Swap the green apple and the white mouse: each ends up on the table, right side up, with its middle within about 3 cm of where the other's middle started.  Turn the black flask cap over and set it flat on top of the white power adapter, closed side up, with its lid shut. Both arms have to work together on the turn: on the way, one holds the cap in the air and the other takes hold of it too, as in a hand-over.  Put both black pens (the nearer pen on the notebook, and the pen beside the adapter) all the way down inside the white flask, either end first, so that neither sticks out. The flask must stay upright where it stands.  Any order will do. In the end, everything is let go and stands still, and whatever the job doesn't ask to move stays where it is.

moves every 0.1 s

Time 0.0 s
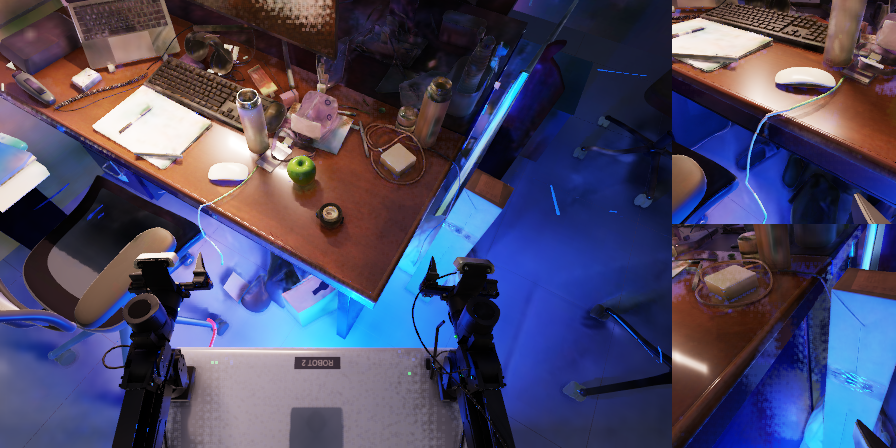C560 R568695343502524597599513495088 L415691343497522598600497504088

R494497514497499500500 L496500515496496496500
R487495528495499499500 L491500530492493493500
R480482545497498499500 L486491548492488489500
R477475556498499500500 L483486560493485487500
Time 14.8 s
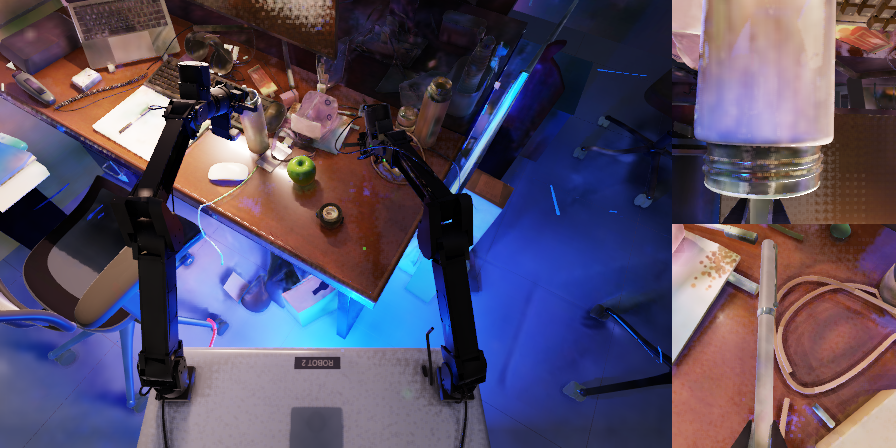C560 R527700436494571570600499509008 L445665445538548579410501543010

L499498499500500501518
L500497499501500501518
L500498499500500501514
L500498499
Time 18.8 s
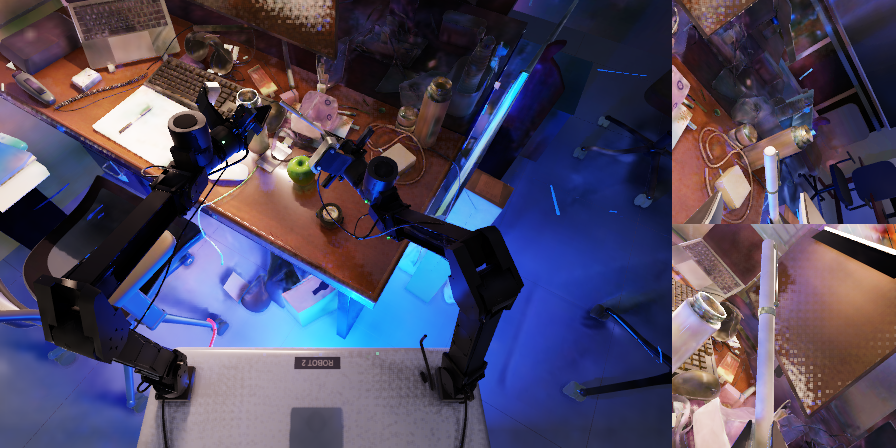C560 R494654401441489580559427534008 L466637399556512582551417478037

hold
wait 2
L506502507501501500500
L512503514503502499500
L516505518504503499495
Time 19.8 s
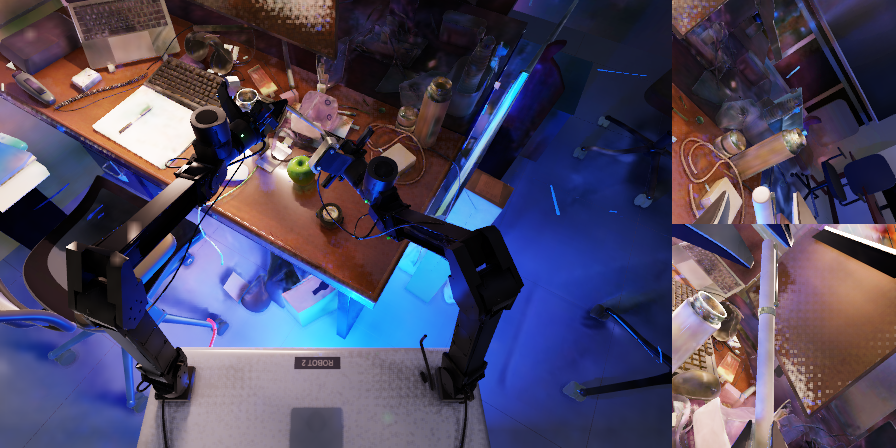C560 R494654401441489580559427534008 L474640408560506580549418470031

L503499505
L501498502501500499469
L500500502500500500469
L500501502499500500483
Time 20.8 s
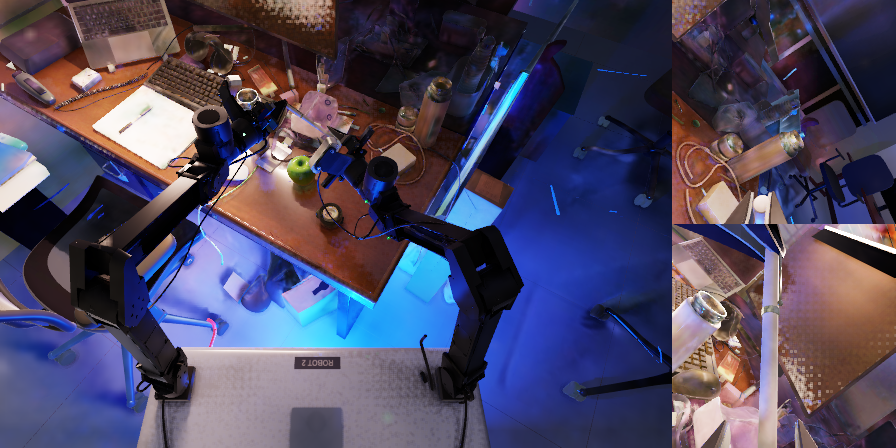C560 R494655401441490580559427534033 L475640408560505580548418468008

L500501502
hold
hold
hold
R509501488 L486490505
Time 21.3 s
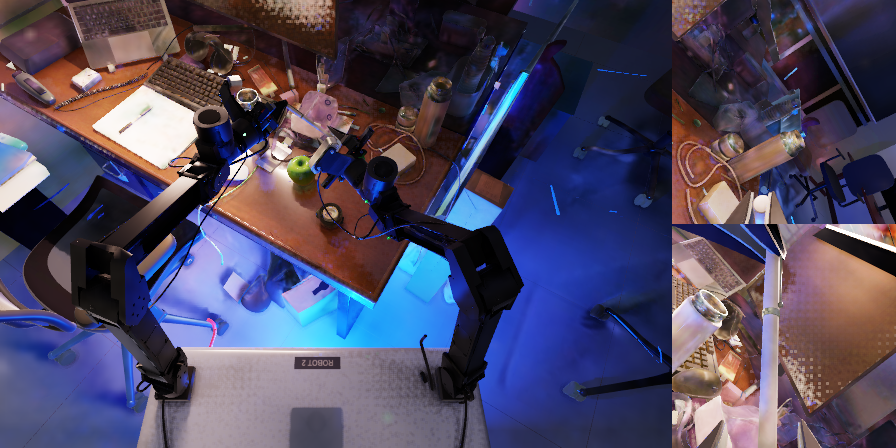C560 R495656401441491580559427535034 L474640408561505579548418468008

R518502477498499501500 L473481509500499502493
R528496472486497508500 L461475523505493514493
R532490474474495514500 L458474534509488525493
R529492483462494517500 L460483543510484536493
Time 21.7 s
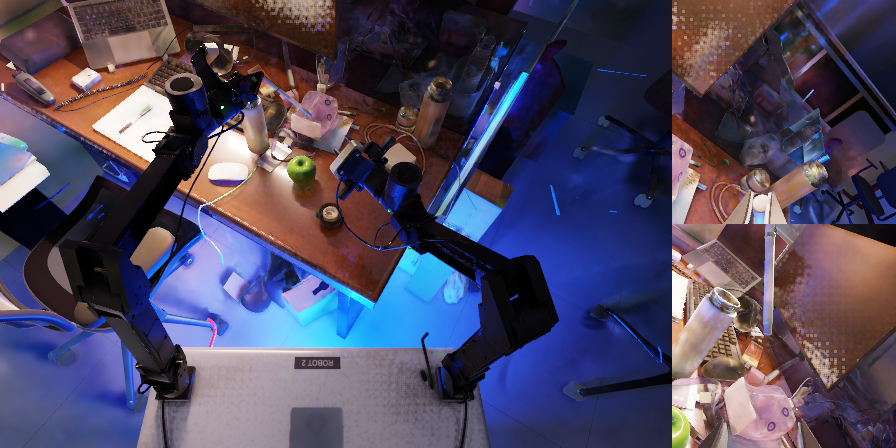C560 R505652392438500579564442550034 L461627418551507586566433466008

R522499490456493518500 L461493546509481543493
R519502492453495520510 L462501546507482546493
R518502492453497521510 L463505543506484546493
R518501492453500522518 L470508533503488537493
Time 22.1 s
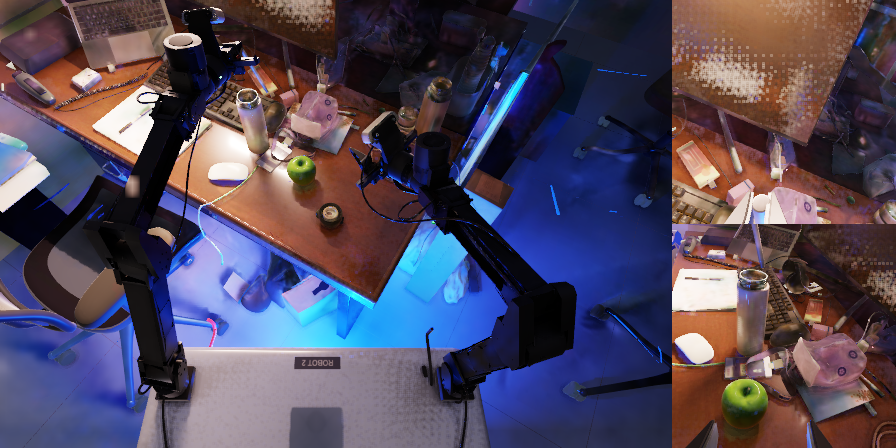C560 R513651390433523570570487571043 L450624434529516595594475476008

R517500491454501522513 L476509524501491529493
R517503491454502522519 L487506511499496516493
R517503491453503522513 L493504503499498507493
R516502491454504523516 L497502500
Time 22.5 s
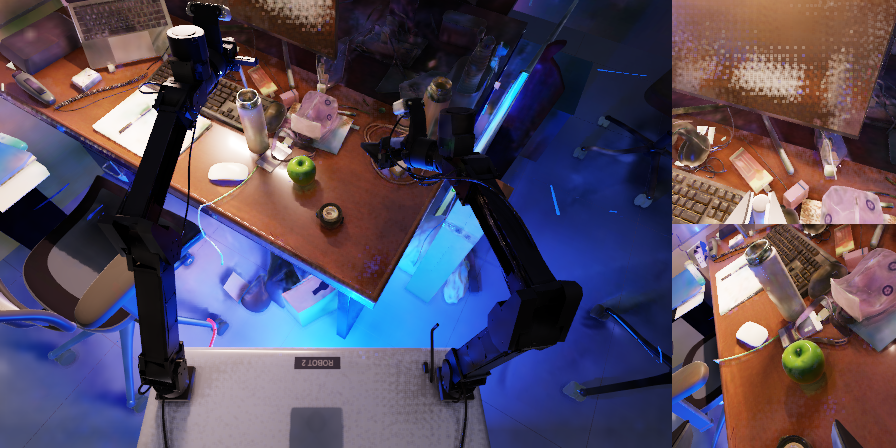C560 R521649388426540554567551555069 L445626440518520596598500482008

R515501490454505523510 L497501500
R515501490455506523511 L498501500
R515500490455506523506 L498501500
R515499491456507524506 L498501500
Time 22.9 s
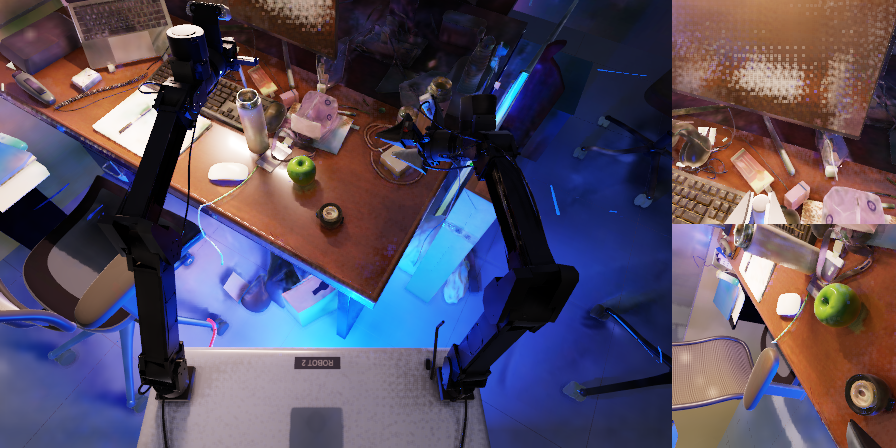C560 R528649387418543538550586510082 L445626440517520596598500482008

R515499491456507524500 L498502500
R513499491458507523500 L498503500
R512498491460507522500 L498503500
R509497493469505518500 L498502499
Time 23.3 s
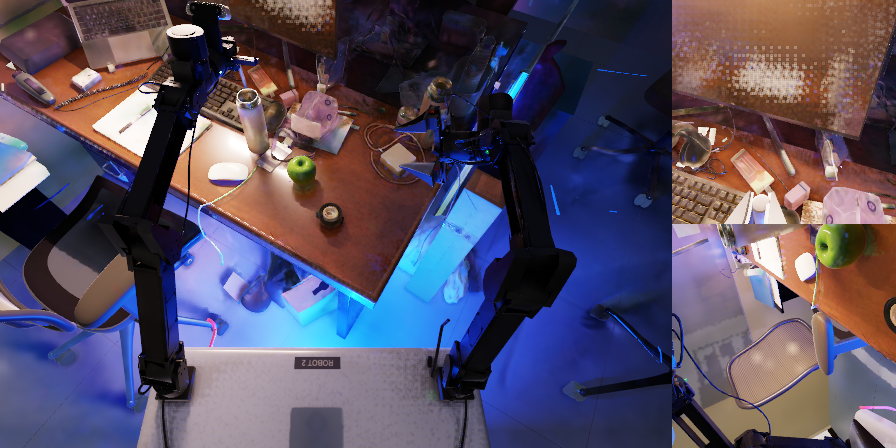C560 R534649385411536528524589460084 L445626440517520596598500482008

R506497494476504514500 L498502500
R502497496487502508500 L498503500
R500497497494500504500 L497502499
R499497498499499503500 L497502500
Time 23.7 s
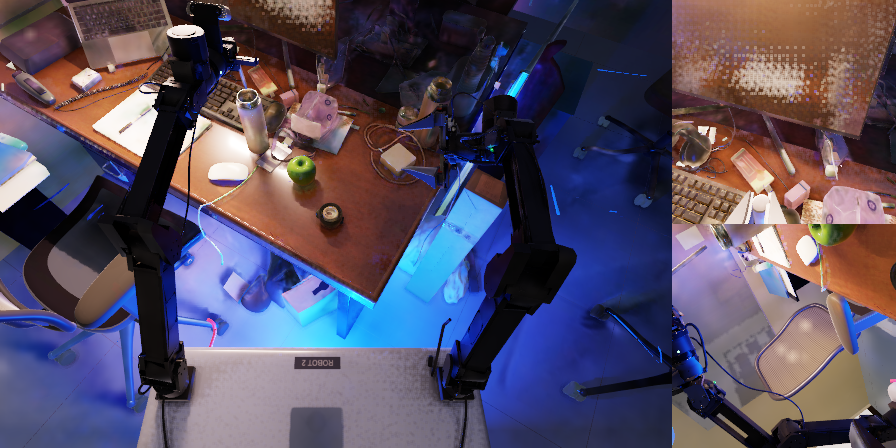C560 R535649384409534526515583446084 L445626440517520596598500482008

R499498497 L498502500
R499498498 L498501499
R499497498 L498501499
R499496498 L498501499
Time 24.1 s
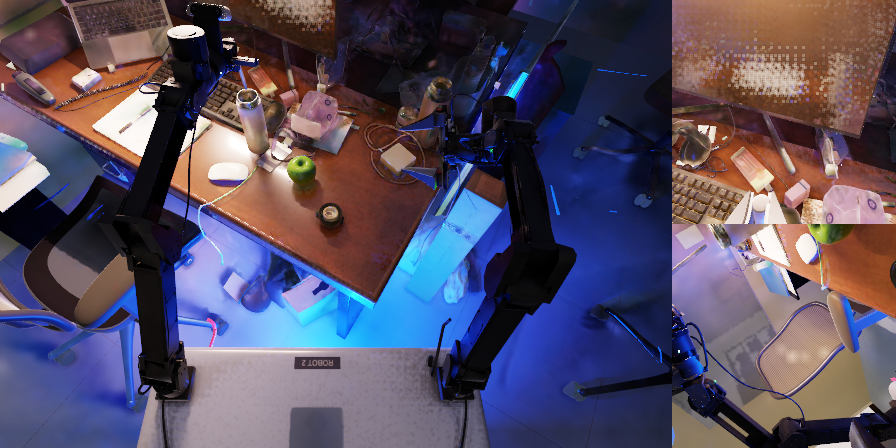C560 R535649384409533526515583446084 L445626440517521596598500482008

R499496498 L498500499
R499497498 L498500499
R498496498 L498499499
R499496498 L498499499
R499496498 L497499499
R499497497 L497499499
R499497497 L498499499
R499496498 L498499499
R499496498 L498499499
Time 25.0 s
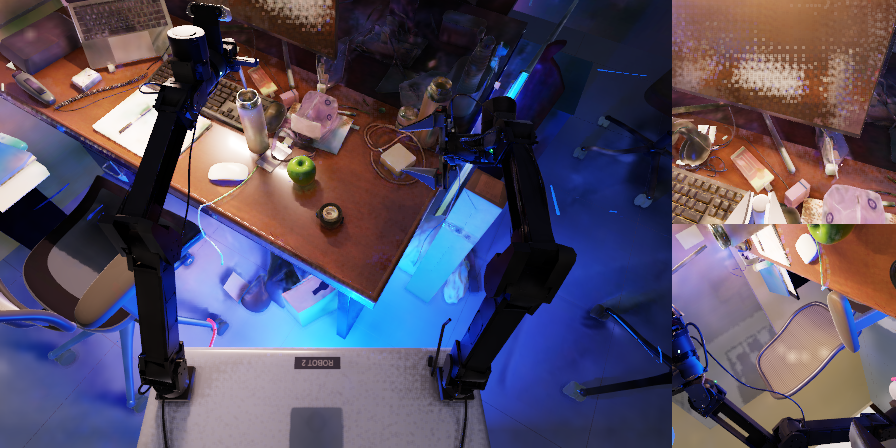C560 R535649384409533526515583446084 L444627440517521596598500482007

R499496498 L498499499
R499496498 L498499499
R499496498 L498499499
R499496498 L498500499
R499496498
R499496498
R499497498
R499498498
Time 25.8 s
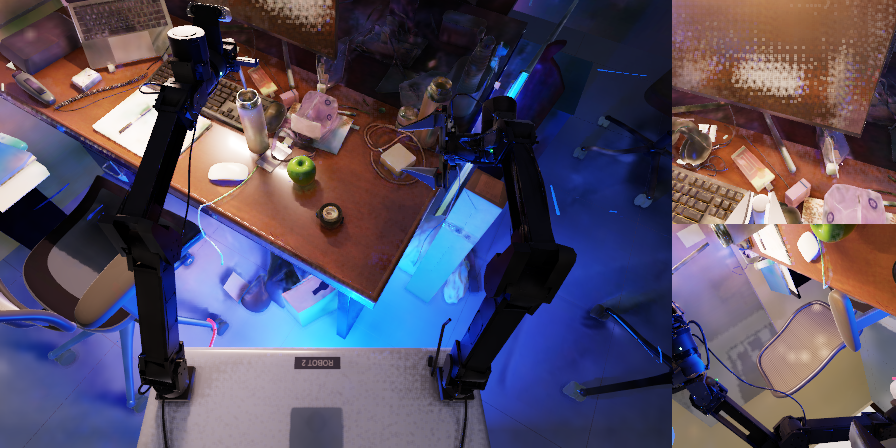C560 R535649384409532525514583446084 L444627440517521596598500482008

R499498498
R499498498 L499498499
R499498498
R500498498
R500498498
R499498498
R499497498 L499508505
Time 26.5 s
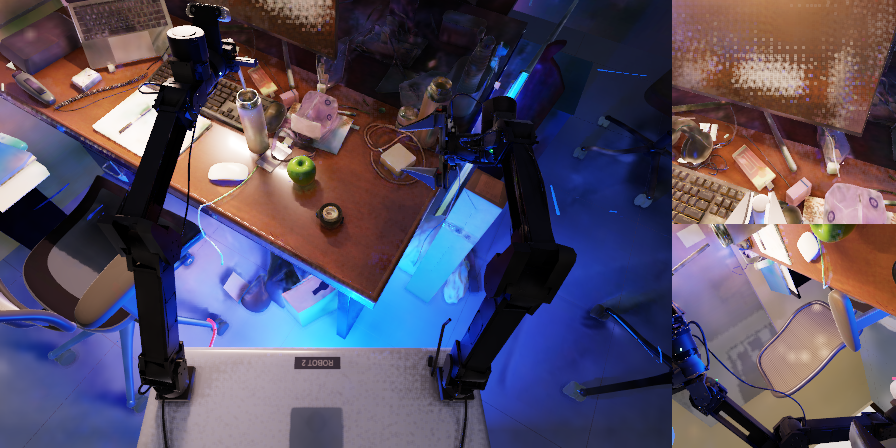C560 R535649384409532525514583446084 L444627440517521596599500483008

R499498498 L498517511
R499498498 L499527514497499500493
R499497498 L501533514494499501493
R500497498 L503539513492500501493
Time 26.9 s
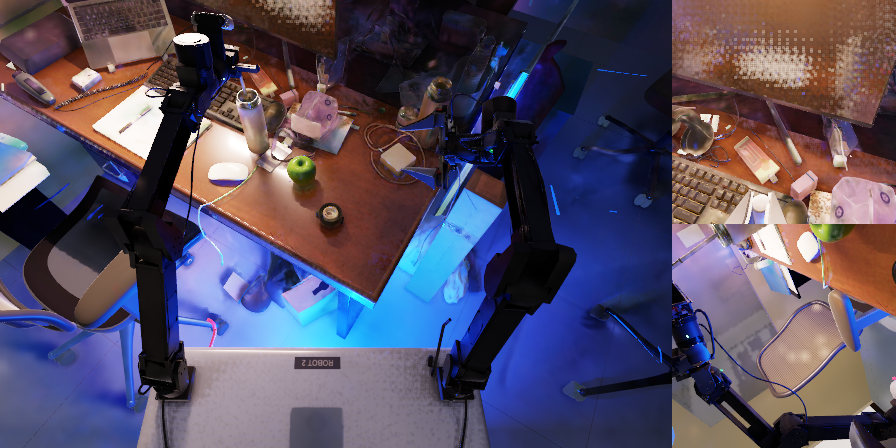C560 R535649384409532525514583446084 L443636444515525596599500484007

R500498498 L503538511492500501493
R499497498 L503537509493501501493
R499497498 L503538507494501501493
R499497498 L503538506495500501493
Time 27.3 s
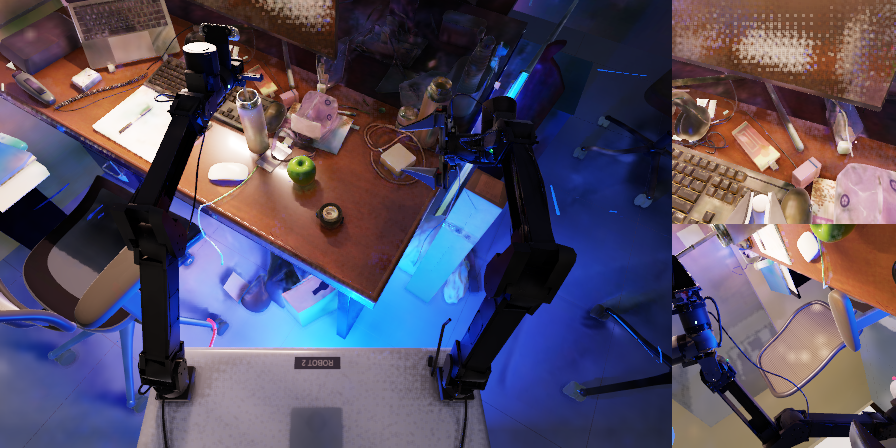C560 R535649384409532525514583446084 L443643447515528595599500484007

R500497498 L502547504492500501493
R500498498 L501555501489500502493
R499497498 L502550501492501501493
R499497498 L502527502
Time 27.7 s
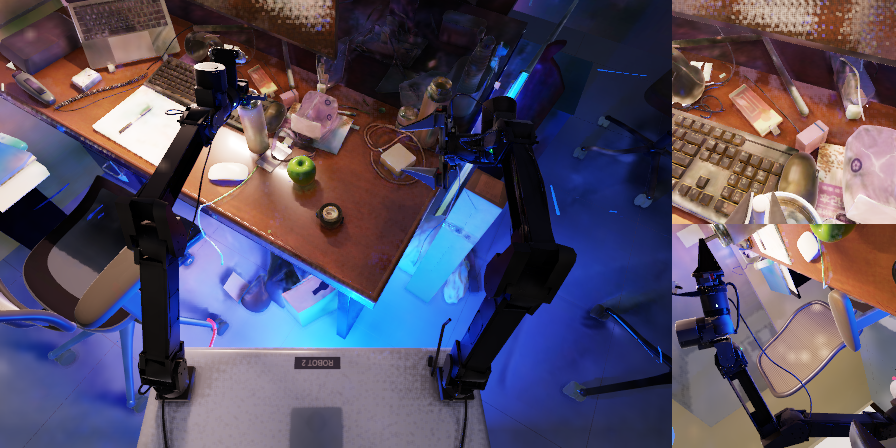C560 R535649384409532525514583446084 L443661448514538592599500485007

R499497498 L502518502
R499498498 L503507501
R500497498 L503499500
R500498498 L503495500501501500521
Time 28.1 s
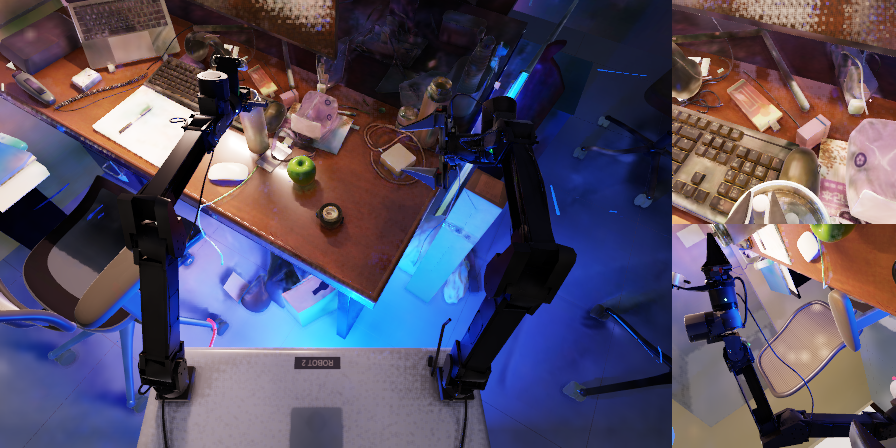C560 R535649384409532525514583446084 L443665448514537592599500485007

R499497498 L502498500501501500521
R499497498 L502499500500501500516
R499498498 L502500500
R499497498 L502500500
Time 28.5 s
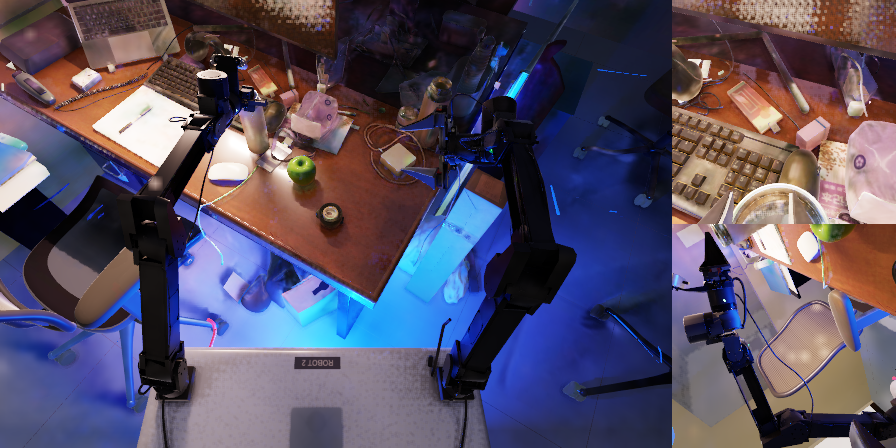C560 R535649384409532525514583446084 L443664448514536592599500485027

R499497498 L502501500
R500497498 L503501500
R500498499 L503502500
R499498498 L503502500
R499497498 L502502500
R500497498 L502502500
R500498498 L503502500
R499498498 L503502500
R499497498 L502502500
R499497498 L502502500
R499498498 L502502500
R500498499 L503502500
R500497499 L503502500
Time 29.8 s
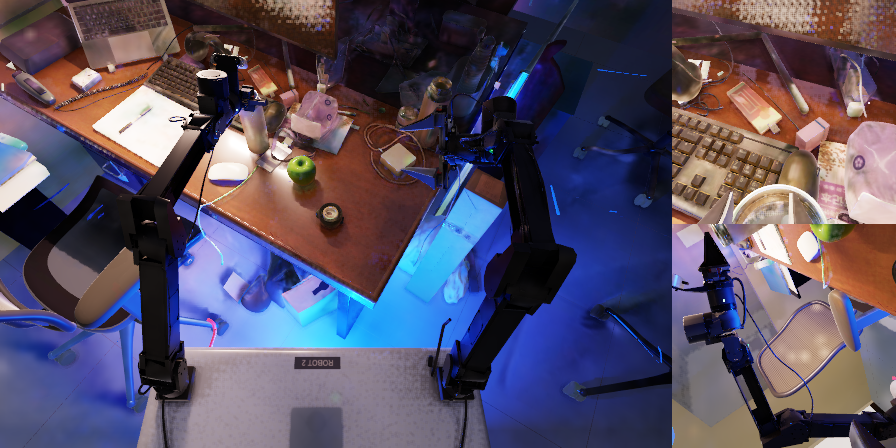C560 R535649384409532525514583446084 L443664448514536592599500485027

R499497498 L502502500
R499498498 L501502500
R499499498 L501502500
R499499498 L502502500
R500498499 L502502500
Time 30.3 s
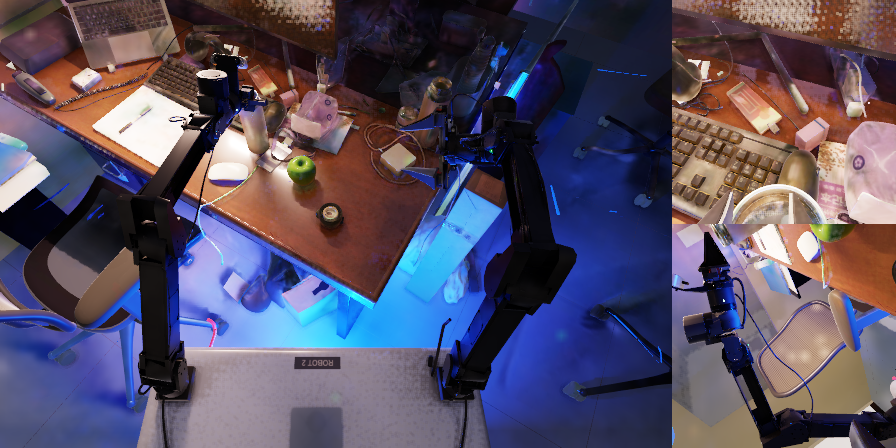C560 R535649384409532525514583446084 L443664448514536592599500484027

R500497499 L502502500
R499498498 L501502500
R499499498 L501502500
R499498498 L501502500
